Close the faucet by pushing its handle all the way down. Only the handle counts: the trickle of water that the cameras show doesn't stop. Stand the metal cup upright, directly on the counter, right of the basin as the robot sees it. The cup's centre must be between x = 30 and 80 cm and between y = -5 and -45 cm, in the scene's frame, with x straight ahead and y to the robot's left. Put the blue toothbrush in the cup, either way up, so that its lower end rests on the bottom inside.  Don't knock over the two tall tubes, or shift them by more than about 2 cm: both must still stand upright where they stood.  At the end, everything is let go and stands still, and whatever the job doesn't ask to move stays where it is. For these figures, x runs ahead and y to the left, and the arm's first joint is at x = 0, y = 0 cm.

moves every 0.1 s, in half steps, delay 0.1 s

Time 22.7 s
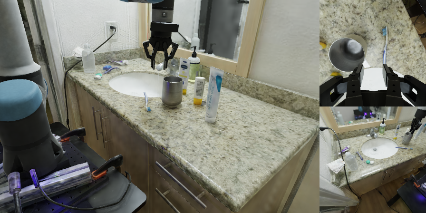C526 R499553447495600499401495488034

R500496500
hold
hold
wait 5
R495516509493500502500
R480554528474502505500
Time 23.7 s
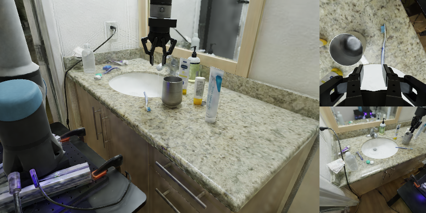C526 R498551448496600500401496488034

R461600551449502503500
R443632569433500496500
R437640578428494484500
R438622572437492479500
R455584550458492480500
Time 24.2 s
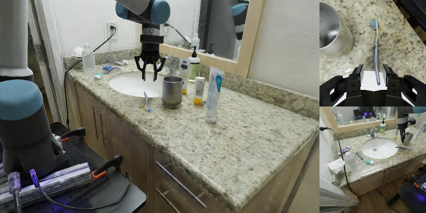C526 R488575460500591459401495490034

R479540523480496490500
R494512507494498498500
hold
hold
hold
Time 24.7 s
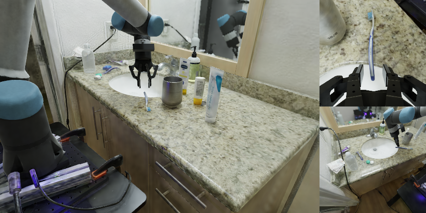C526 R484582465506585448401500487034

hold
R502506494
R503512490500496500500
R504516487
R505514489
R505508491498498499500
R505508491
R503510490500496500500
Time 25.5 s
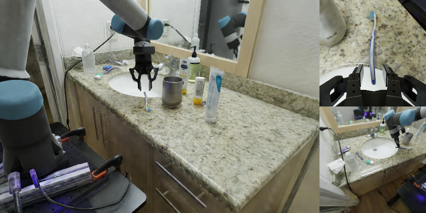C526 R485585463508585448401500485034

R501510490
R501510490
R503506490
R502506492
R502504492500498500500
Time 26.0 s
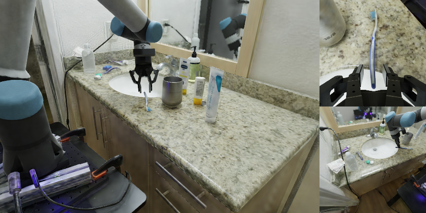C526 R485587461508585448401500484034

R502504494
R502504492
R504504495
R502504492
R502504494500498500500
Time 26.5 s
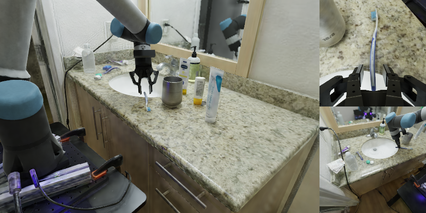C526 R485588461509585448401500483034

R502504494
R504504495
R502504494
R502504492
R502504494498498499500
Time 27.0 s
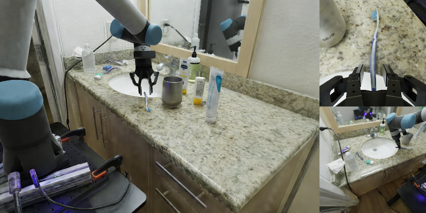C526 R485589460509585448402500482034

R502504494
R501502496500498500466
R501502496500500500466
R501502498500500500469
R501500498500500500484
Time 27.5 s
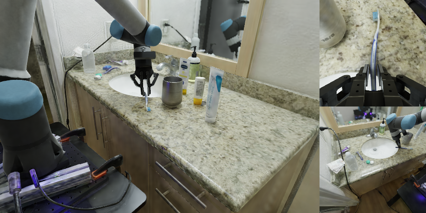C526 R486589459510585448402500481013

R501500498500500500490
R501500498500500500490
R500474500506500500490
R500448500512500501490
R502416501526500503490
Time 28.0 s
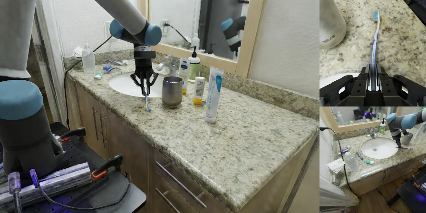C526 R486587459510586449402500481010

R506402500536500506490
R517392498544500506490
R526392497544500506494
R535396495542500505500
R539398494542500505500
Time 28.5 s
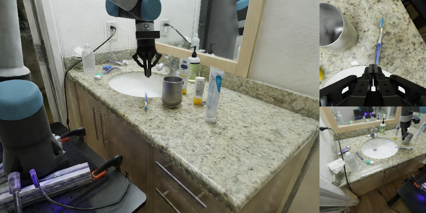C526 R489565459506597476402501481001

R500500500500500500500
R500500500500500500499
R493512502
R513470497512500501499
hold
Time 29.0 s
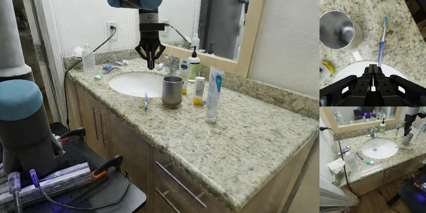C526 R492559458504599485402502481001

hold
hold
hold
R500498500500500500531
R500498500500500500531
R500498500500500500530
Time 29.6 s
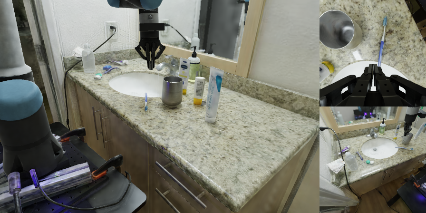C526 R491559458504599485402501481009

R501498502500500500517
R502498501500500500506
R500500500
hold
hold
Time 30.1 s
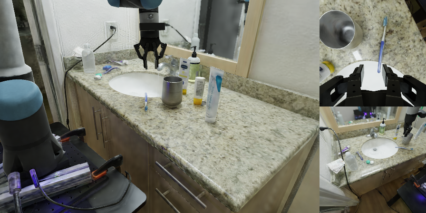C526 R492558458504599485402501481032

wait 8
R498516506494502500500
R491556518477508502500
R478604533456514502500
R470634541440516498500
R468630541442512492500
R475594528459506491500
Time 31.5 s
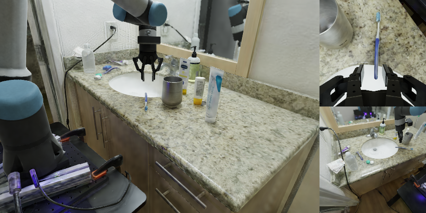C526 R487577464502591459401497489032

R487546515481502493500
R499512504
hold
hold
hold
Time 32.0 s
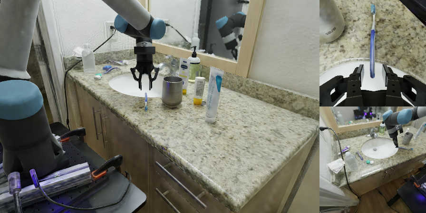C526 R485586467505585447400500491032

R502506499
R501510496
R501512496
R501512496
R502512494
R502512494
R502510494
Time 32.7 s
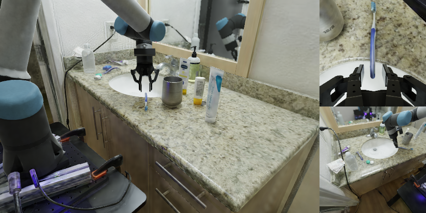C526 R485588466505585447400500491032

R501510496
R502510494
R502510494
R502508494
R501508496
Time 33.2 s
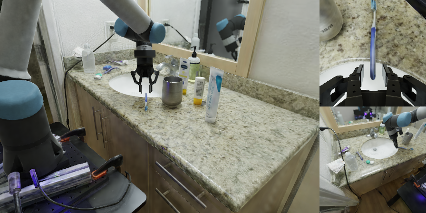C526 R485589466505585447400500491032

R501508496
R502508494
R500508494
R502508494
R501508496
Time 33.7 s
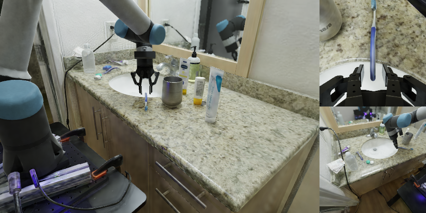C526 R485590465505585447400500491032

R501508496
R499508496
R499506496499500502467
R501506496499500502467
R501504496499500502470
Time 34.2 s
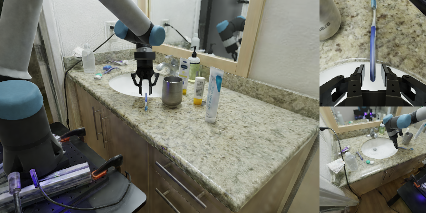C526 R485591465505585447400500491022

R501504498500500500485
R501502498500500500490
R501502498500500500490
R501502498498500499490
hold
hold
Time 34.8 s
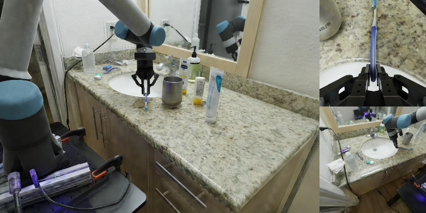C526 R485591465505585447400500491010

hold
hold
R498476499506500502490
R498450499512500501490
R500414500526500503490
R500400500535500501490
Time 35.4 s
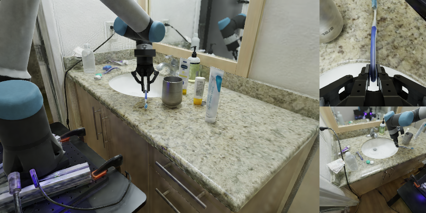C526 R485586465505587451400500491010

R499386502543500504490
R499386502543500502490
R501384502545500502490
R503384503545500502490
R512386501545500502490
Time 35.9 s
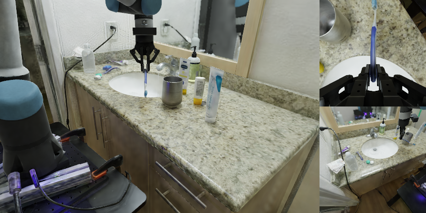C526 R485562466502598482400501491010

R521386498543500502490
R538392492543502502490
R549394489543500502490
R562402486545500502490
R568406486545500502490
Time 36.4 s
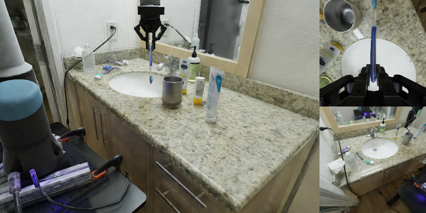C526 R492538465500599516400501492010

R573410483543502502490
R573408483543500502490
R574408481543500502490
R575408483545500502490
R549440489527500499490
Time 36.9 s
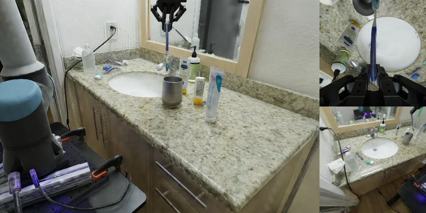C526 R509519461498587548400502492010

R522472496513500499490
hold
hold
hold
hold
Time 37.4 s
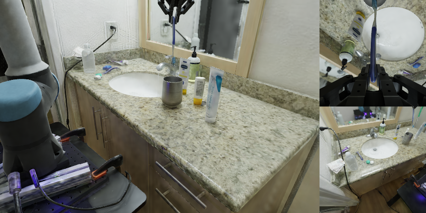C526 R513513460498583556400502493010

R502520499
R512576495
R513646489
R506688485
R492682483
R487630486
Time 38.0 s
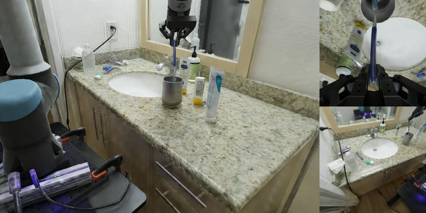C526 R514538458498583556400503493010

R491564493
R497518497
R500502500
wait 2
R500504500
R500506500
R500506500
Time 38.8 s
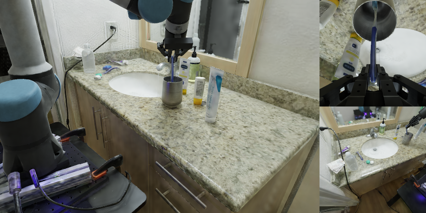C526 R513550457498583556400502493010

R500506500
R501506498
R499508498
R499508498
R500508500
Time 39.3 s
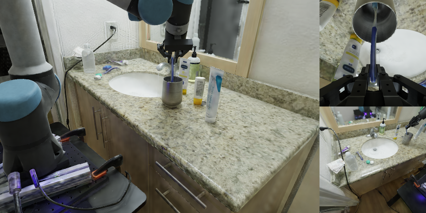C526 R513552457498583556400502493010

R501508498
R501508498
R499506498
R500504500
hold
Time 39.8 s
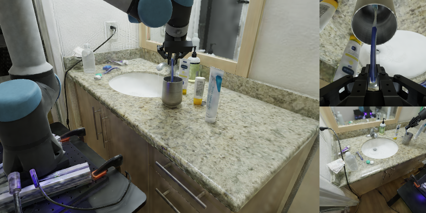C526 R513553457498583556400502493010

hold
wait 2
R500500500500500500540
R500500500500500500540
R500500500500500500540
R500500500500500500540
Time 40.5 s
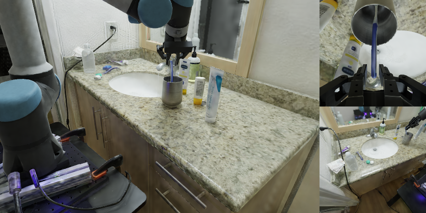C526 R513553457498583556400502493028

R501484488500500500540
R501470475500500500539
R502450461500500500527
R503442459501500498515
R504424464
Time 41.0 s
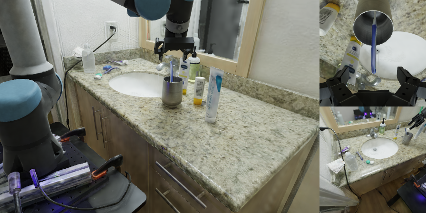C526 R513548452497583556400502493083

R502414469
R503402476
R502398478
R502430486
R500464494
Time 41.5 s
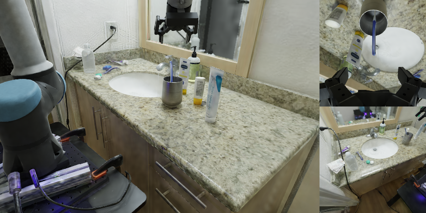C526 R513529446498583556400502493084

R501494498
R500494500
R500494500
R500494500
R500496500
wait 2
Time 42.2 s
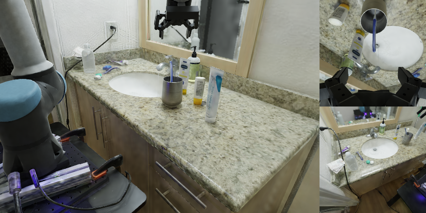C526 R514527445498583556400503493084

hold
hold
hold
hold
hold
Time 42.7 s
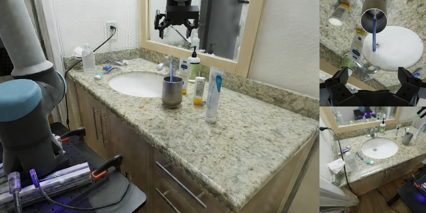C526 R514527445498583556400503493084

hold
hold
hold
hold
hold
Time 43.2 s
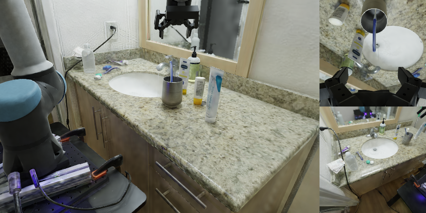C526 R514527445498583556400503493084

done
